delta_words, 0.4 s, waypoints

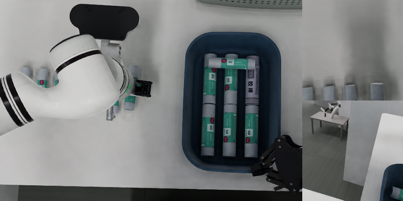R 80 840 33, -81 57 -14, -27 -14 95, 3. L -137 863 177, 1 99 13, 99 1 -13, 18. Camera 903, -11 98 18, 99 12 0

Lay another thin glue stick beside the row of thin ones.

R tipaway 0 close 3 L left 1 down 15 near 1 ccw 4 close 18
